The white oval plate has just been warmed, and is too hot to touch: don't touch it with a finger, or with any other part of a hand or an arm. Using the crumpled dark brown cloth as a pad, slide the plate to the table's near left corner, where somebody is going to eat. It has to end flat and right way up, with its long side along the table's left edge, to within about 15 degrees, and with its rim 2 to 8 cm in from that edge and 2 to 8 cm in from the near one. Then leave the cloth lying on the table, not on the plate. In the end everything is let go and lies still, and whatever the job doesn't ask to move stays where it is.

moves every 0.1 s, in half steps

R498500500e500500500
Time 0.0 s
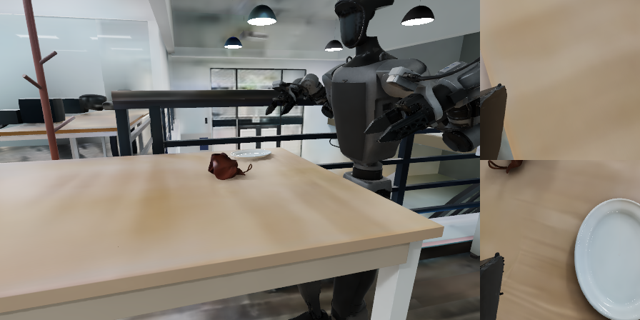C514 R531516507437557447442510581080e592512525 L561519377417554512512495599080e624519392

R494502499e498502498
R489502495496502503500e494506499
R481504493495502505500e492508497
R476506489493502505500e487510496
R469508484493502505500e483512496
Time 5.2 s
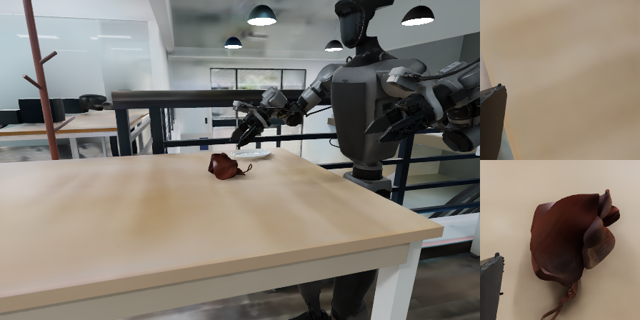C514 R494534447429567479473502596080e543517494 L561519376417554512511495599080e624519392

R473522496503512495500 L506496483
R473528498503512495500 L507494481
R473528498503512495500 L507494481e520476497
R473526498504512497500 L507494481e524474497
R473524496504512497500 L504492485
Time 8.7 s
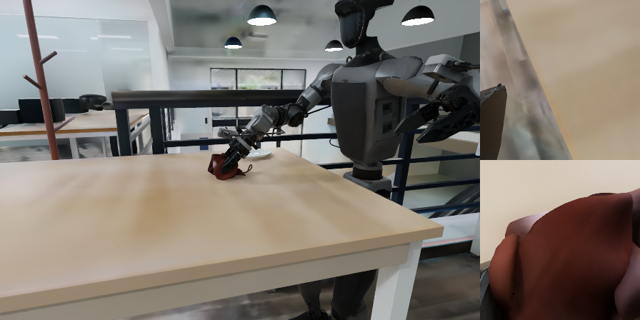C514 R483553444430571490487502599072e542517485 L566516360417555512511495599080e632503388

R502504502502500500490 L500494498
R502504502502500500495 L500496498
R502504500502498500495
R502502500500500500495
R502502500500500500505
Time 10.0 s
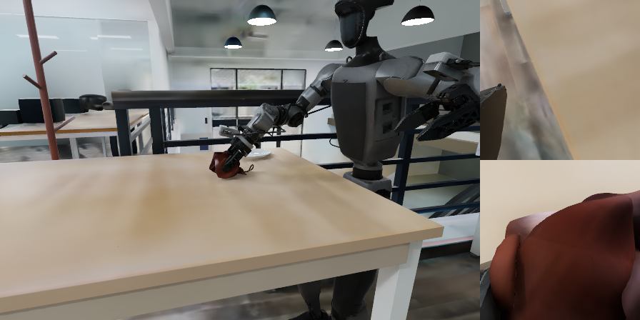C514 R484551445431572491487499599071e542517486 L566515360417554512511496599080e632503388

R496464503
R496466503
R496460503
R495454505
R494452503
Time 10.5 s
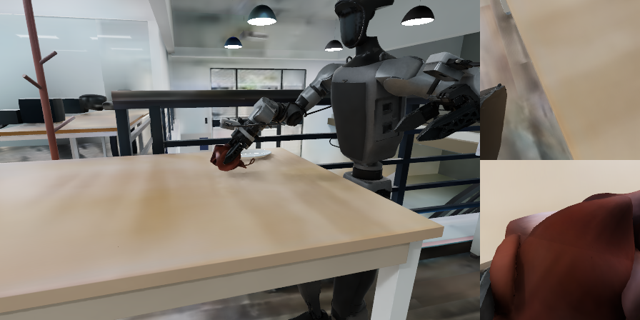C514 R485545447431572491487499599071e541516488 L566515360417554512511496599080e632503388

R494460501
R494472499
R492480497
R492484497
R492484497
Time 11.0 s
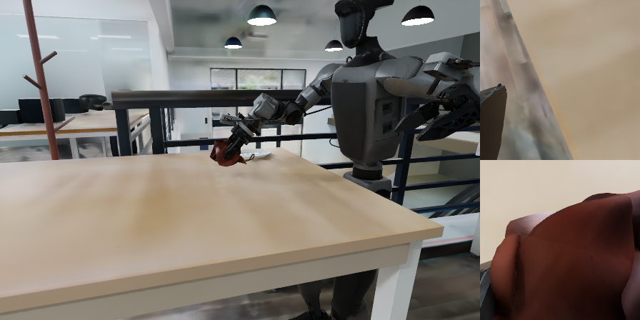C514 R485542447431572491486500599071e541515488 L566515360417554512511496599080e632503388

R494488499
R496492499
R496494499
hold
hold
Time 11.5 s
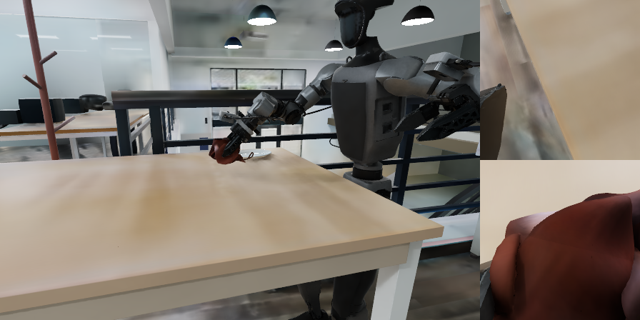C514 R484541446430571490487501599071e541515488 L566515360417554512511496599080e632503388

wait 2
R500502502e500500500
R499504504e503502504
R495504507496498501500e503504508
R493506511492498501500e508508513
R490508516490498503500e510510517
R488506516489496506500e513512520
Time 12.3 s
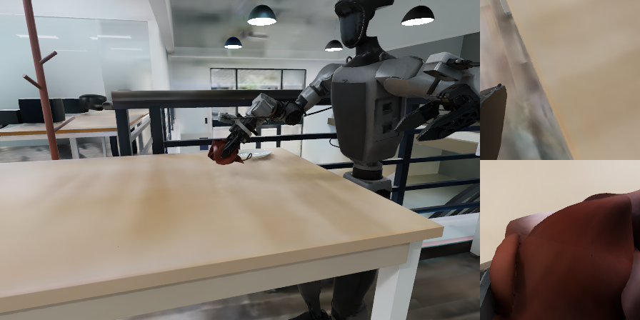C514 R483542449430570486486506599071e542516490 L566515360417554512511496599080e632503388

R487504520487494508500e515514522
R486504526485494510500e518514526
R486502530487494510500e520514529
R485500535488492512500e520514529
R486498540488492514500e525514531
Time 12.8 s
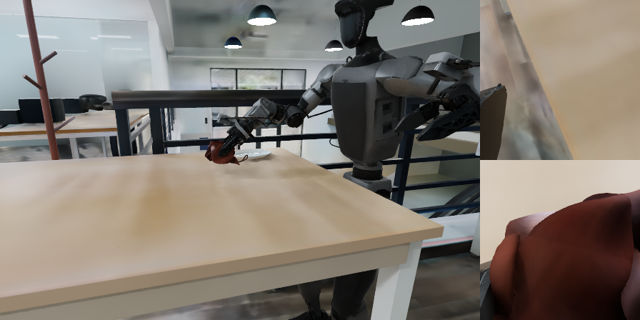C514 R480544455427564476482516597071e546519496 L566515360417554512511496599080e632503388

R489498548490490514500e527514534
R494496553492488513500e529512536
R498494557494488513500e532510538
R505496562496486515500e536510537
R509496563500484514500e536508537
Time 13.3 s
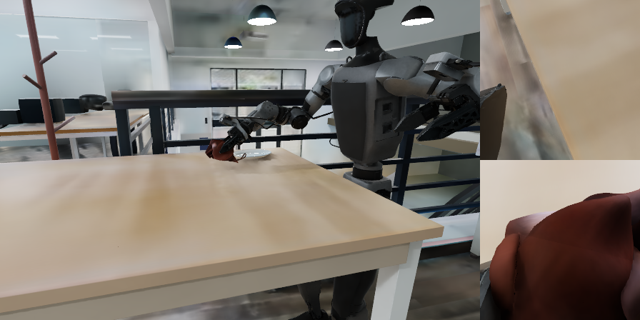C514 R480544468424555465472520594071e553521504 L566515360417554512511496599080e632503388

R514494567502484512500e538504537
R520492570506484511500e536502537
R528494571507484509500e540500537
R534496570511482507500e539498535
R538496569512480502500e537494533
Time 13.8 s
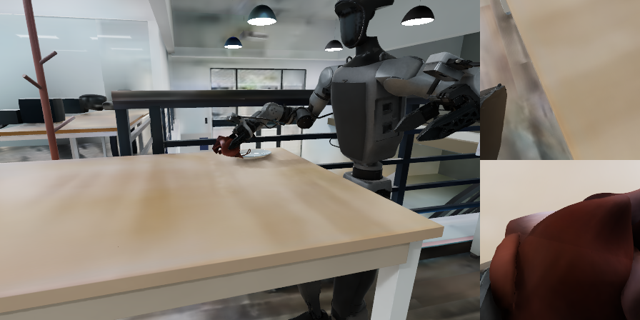C514 R486544483426552458459515590071e561521512 L566515360417554512511496599080e632503388

R542496569516480500500e537492531
R548498568518482497500e537490531
R552500565518484495500e536490529
R553500563517484493500e536488527
R553498559517484492500e532486526
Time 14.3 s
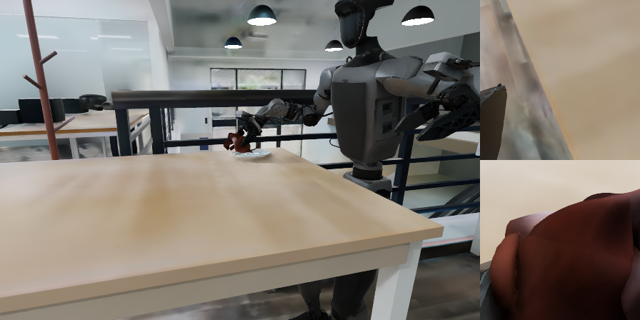C514 R496543496434559453447507584071e568519518 L566515360417554512511496599080e632503388

R553498557517486490500e530486524
R550498551517488490500e527486520
R549498547514490488500e525486519
R545500544514492488500e523486517
R540500539513494490500e520488513
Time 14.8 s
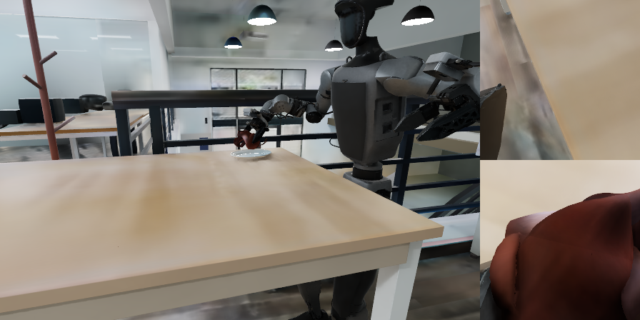C514 R505542505443567453439504579071e573517522 L566515360417554512511496599080e632503388

R535500533511494490500e518490512
R528500526509496493500e514490510
R519500521507498495500e509492507
R512504514505500495500e509496505
R508504513506502497500
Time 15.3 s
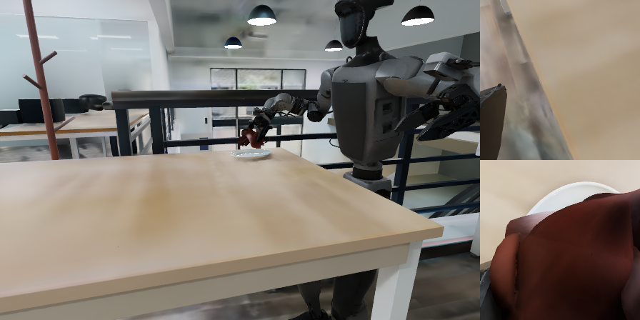C514 R509541508446570453437503577071e575516523 L566515360417554512511496599080e632503388

R508506511
R508506511
R508506511
R507504509
R503502506
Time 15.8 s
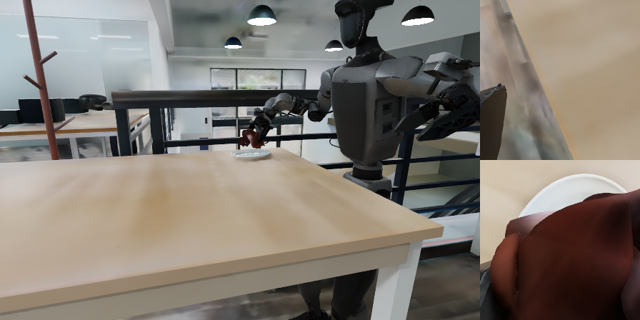C514 R510542509447571455437503578071e576515524 L566515360417554512511496599080e632503388

hold
hold
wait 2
R502500500500484500500
R502500498500468500500
R502502498500458498500
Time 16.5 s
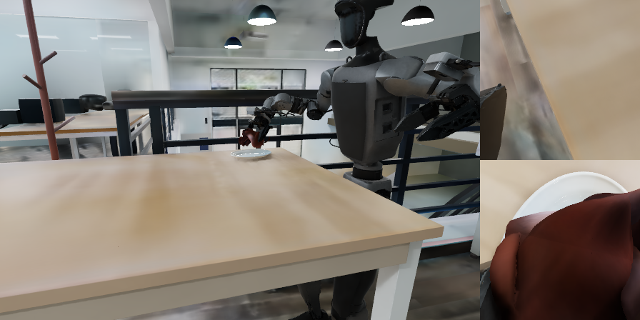C514 R510542509452572450429501571071e574514525 L566515360417554512511496599080e632503388

R501504494498456498500
R501506496498456498500
R501508496498456500500
R504510497498456500500
R506512497498456498500e456474500
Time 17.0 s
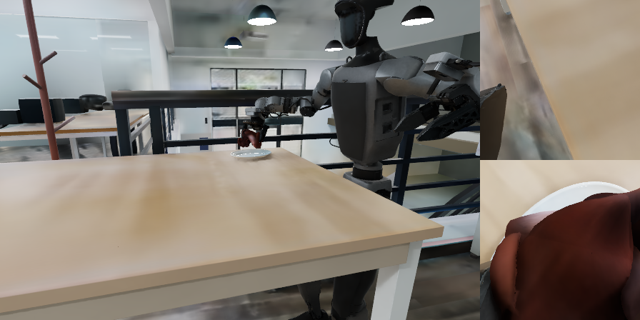C514 R509542509470572437410501544071e567510525 L566515360417554512511496599080e632503388

R506522499500470498500e468478501
R506530497498484498500
R503536493496494499500
R497532496
R500532498498496500500
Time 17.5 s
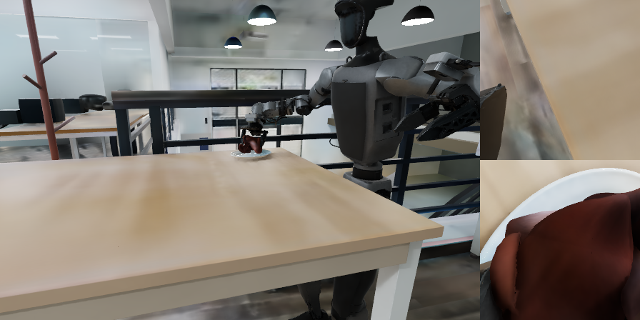C514 R510549509479572434406503533071e562509525 L566515360417554512511496599080e632503388

R500526498
R500520498e492494499
R504512487500504500500e509492509
R508506475498508498500
R508504460496510499500
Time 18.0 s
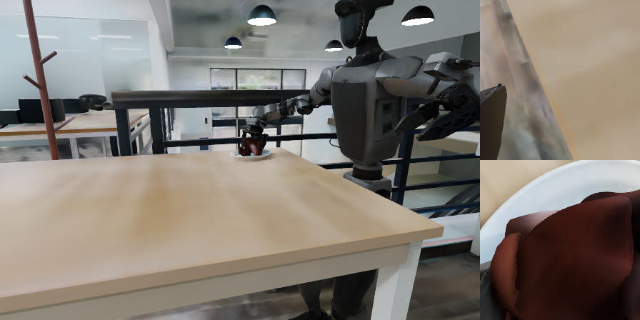C514 R510551508476573436406500535071e564509525 L566515360417554512511496599080e632503388

R508504456495510497500
R508502456495510497500
R508502458496510499500
R508500458496512499500
R507500465496510499500
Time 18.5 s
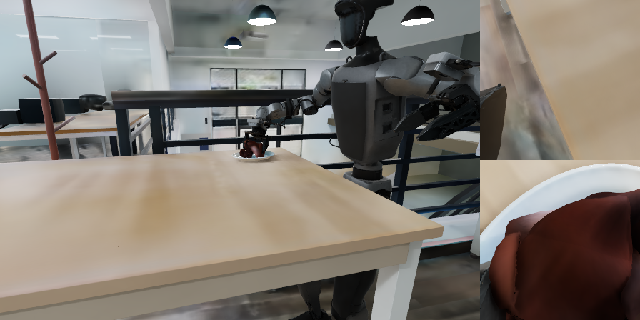C514 R512552500471573438409500542071e569509527 L566515360417554512511496599080e632503388

R507500465496510499500
R507500465496510499500
R508500460496510499500
R508500460496510499500
R506500461496510499500
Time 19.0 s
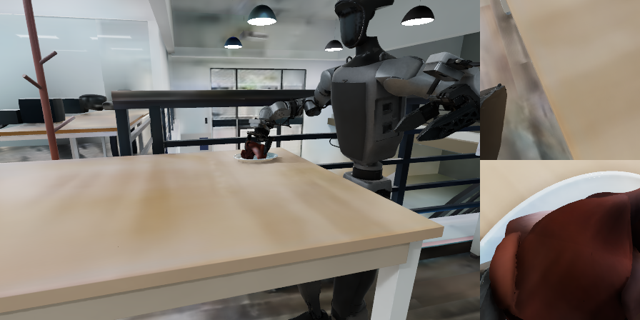C514 R513551493467573440412500548071e571511526 L566515360417554512511496599080e632503388

R508502460495510497500
R508502460495510497500
R509502464495508497500
R509502464498508498500
R509502462498508498500
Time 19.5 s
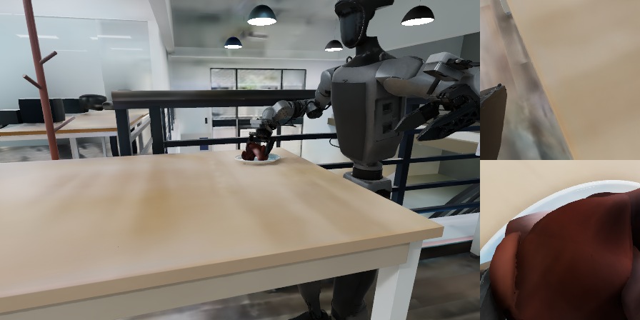C514 R513551487462572442416500555071e572513525 L566515360417554512511496599080e632503388

R510502460497508496500
R508502460495506497500
R508502458495506497500
R508502456498506498500
R510502458498506498500
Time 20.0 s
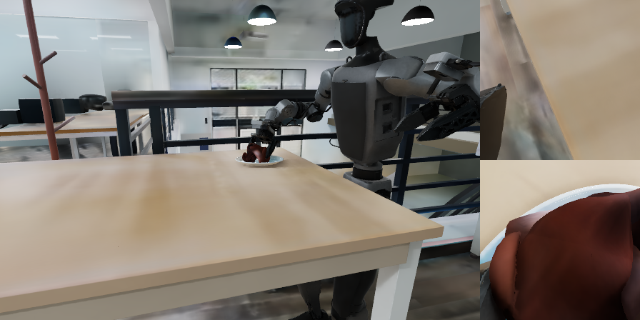C514 R514551479459572445420500560071e571516522 L566515360417554512511496599080e632503388

R510502458498506498500
R508502458497506496500
R508502458497506496500
R508502458497506496500
R508504458497506496500
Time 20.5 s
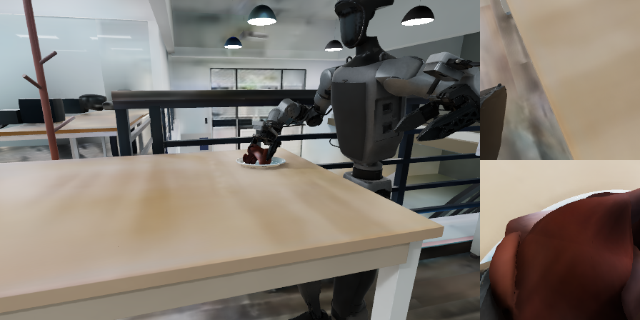C514 R514551472455572447424500565071e570521517 L566515360417554512511496599080e632503388

R508504456497504496500
R510504456497504496500
R510504456498504498500
R510504458500504498500
R508504458500504498500
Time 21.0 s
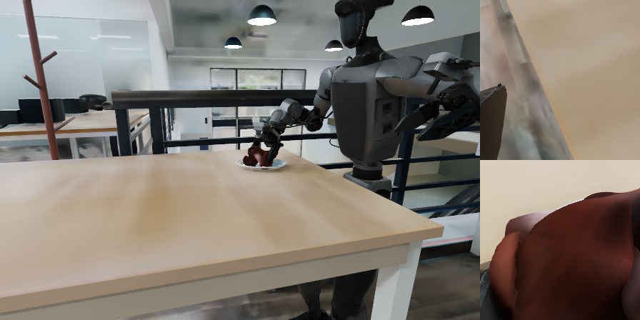C514 R514551464452572449428501569071e568525511 L566515360417554512511496599080e632503388

R508504458499506496500
R506502459500506498500
R506504457500504498500
R506504457500504498500
R508504456
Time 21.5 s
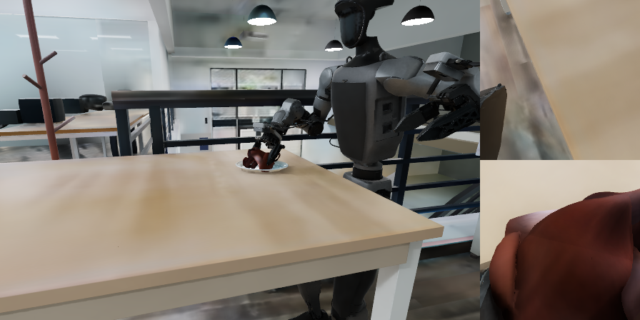C514 R514551457449572452432501573071e566529503 L566515360417554512511496599080e632503388

R508504460499504496500
R507504463
R507504467500502498500e491504477
R509492477
R513480478
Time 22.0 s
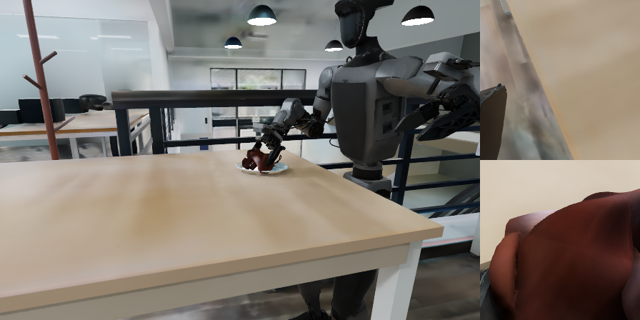C514 R513551453447572456436500577071e564529498 L566515360417554512511496599080e632503388

R512478482497494496500
R508472483498494498500
R506468485
R513464478495492497500
R517466477493492495500
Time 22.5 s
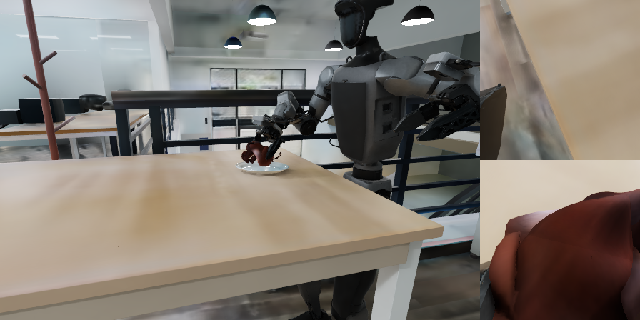C514 R513544453447573457436498576071e558527499 L566515360417554512511496599080e632503388

R515474478493492495500
R512486482495494497500
R508494483496496499500
R506498485
R506498485
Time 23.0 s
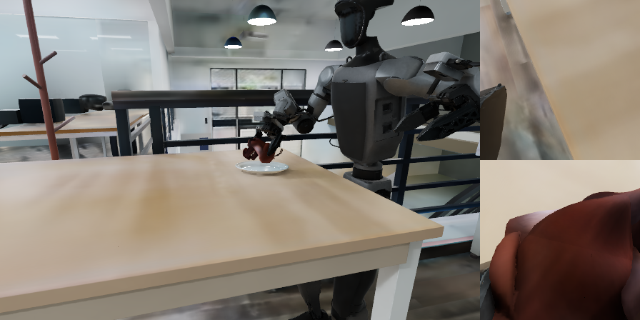C514 R514542452448572455435500576071e556525500 L566515360417554512511496599080e632503388

R506498487
R506498487
R507498489
R505498491
R501496494
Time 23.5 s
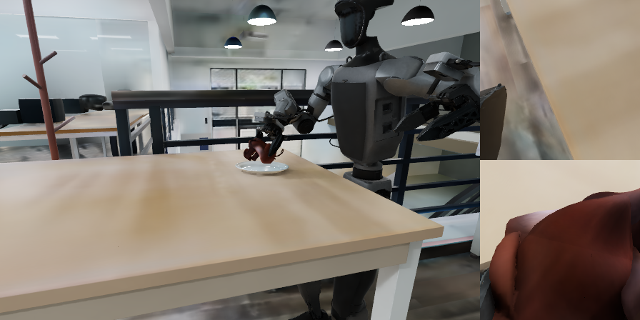C514 R514542451449572454434501575071e556525500 L566515360417554512511496599080e632503388

R499496496
hold
hold
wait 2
R501500508500484500500
R504500514500470500500
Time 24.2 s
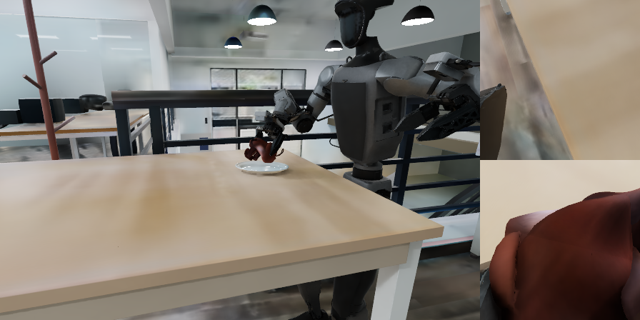C514 R515542452452572451429501571071e555523503 L566515360417554512511496599080e632503388

R503500520502462502500
R508500511498460498500e491434576
R506502513498460498500e495434565
R504500514496460499500
R500498516496460501500
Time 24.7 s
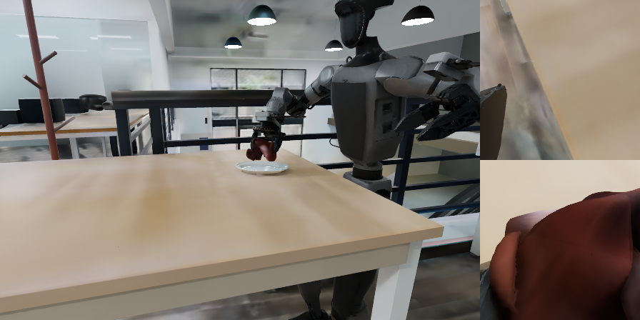C514 R517542456471573438411503546071e553510518 L566515360417554512511496599080e632503388

R497498521499460504500
R495502521499460504500
R495506523499460504500
R493516519501476504500
R490524514501490504500
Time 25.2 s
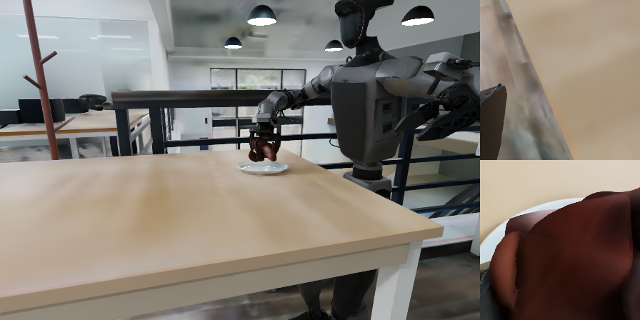C514 R519544460489572431402504520071e553504522 L566515360417554512511496599080e632503388

R489530510
R490534512503500504500
R490532512
R489526510
R489520510
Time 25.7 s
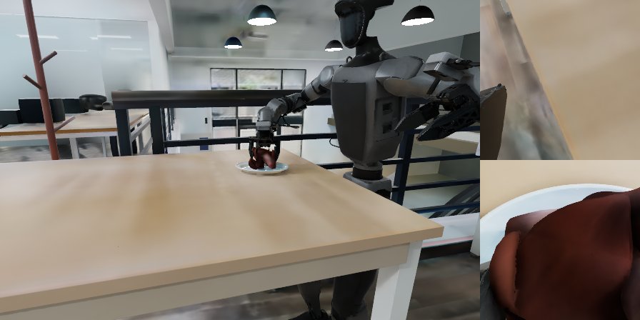C514 R518550459490571431402503518071e554507521 L566515360417554512511496599080e632503388

R494512501502500502500
R501506490
R505500481502496502500
R507502479
R509502477502496502500
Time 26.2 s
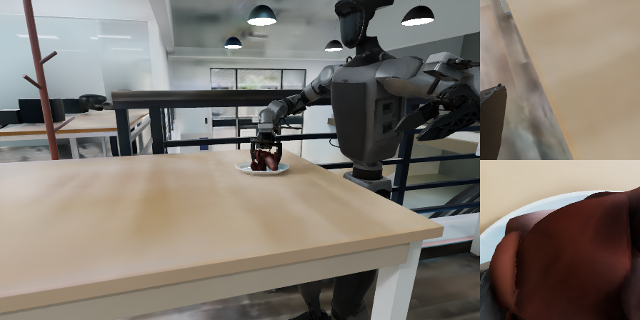C514 R520551455492571430401503515071e552509519 L566515360417554512511496599080e632503388

R507502477502496502500
R507502477502496502500
R505500481
R505502481502496502500
R507502479502494502500
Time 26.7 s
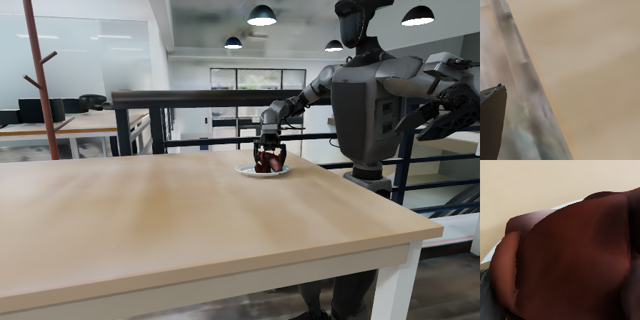C514 R523551449495571430401503510071e550511515 L566515360417554512511496599080e632503388

R506502475502494502500
R507502477502494502500
R507502477502494502500
R507502477502494502500
R507502477504496501500
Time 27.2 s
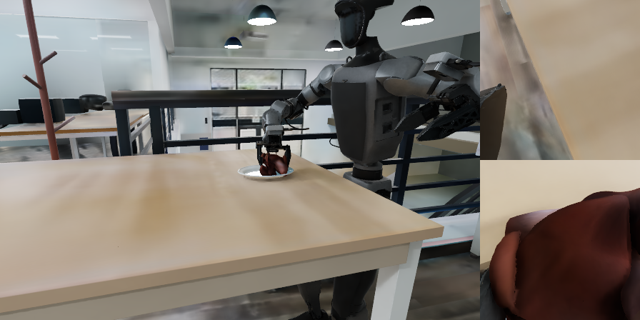C514 R526551442500571429400503504071e548512511 L566515360417554512511496599080e632503388

R505502481504496501500
R505504481
R505504481502498502500e499516480
R507504477502498502500
R507502479502498502500
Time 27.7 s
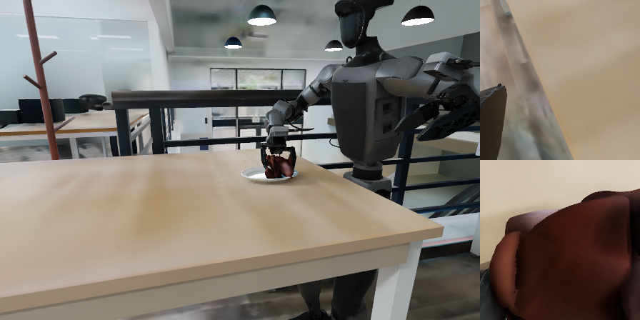C514 R529551436503571430400503499071e546515506 L566515360417554512511496599080e632503388

R505502479502498502500
R507502477
R506504475502498502500
R503504481
R503504481504498501500
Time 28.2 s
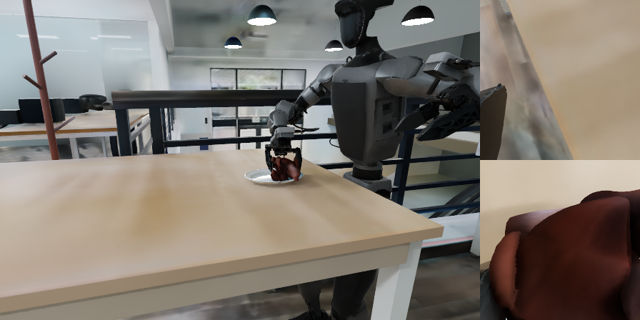C514 R532551429505571430400503496071e545516501 L566515360417554512511496599080e632503388

R505504481
R507504477502498502500
R507506477
R505506477502498502500
R505506477
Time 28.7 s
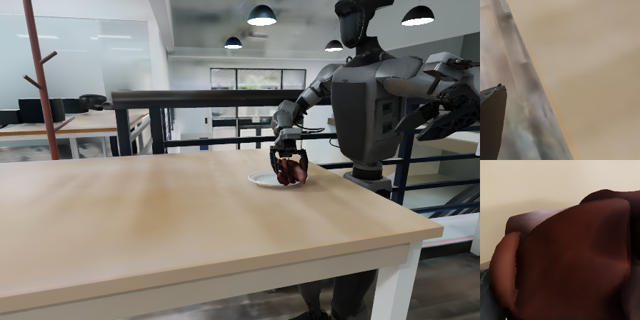C514 R536551423508571430400503492071e544517496 L566515360417554512511496599080e632503388

R507504477504498501500
R503506481
R505506481504498501500
R505506481
R507506479502498502500
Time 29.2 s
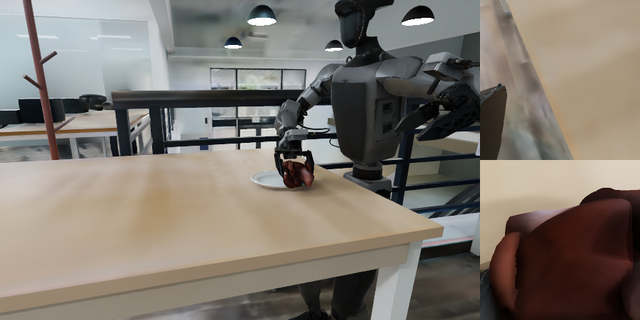C514 R538551417510571430401502489071e543518490 L566515360417554512511496599080e632503388

R507506479
R507506477502498502500
R508506475
R509506477504498501500
R507506481
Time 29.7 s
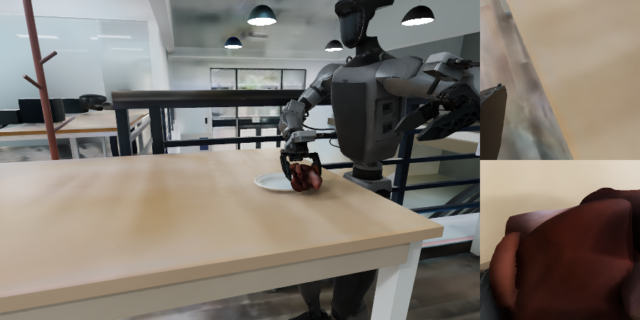C514 R542551411512571431401502485071e543518484 L566515360417554512511496599080e632503388

R506508485504498501500
R504506485
R506506485
R506504485502500500500
R504504487
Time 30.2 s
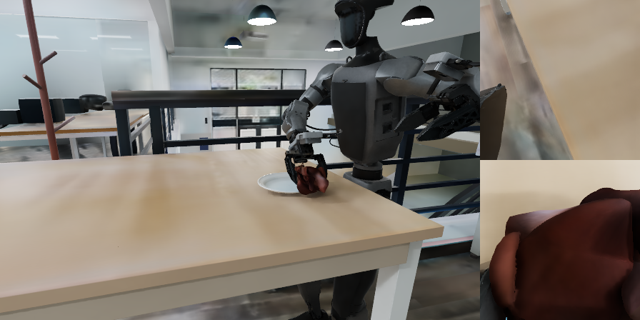C514 R544551407513572431401502483071e544518480 L566515360417554512511496599080e632503388

R503504490502498502500
R503504490
R501504490
R503504490
R501502492
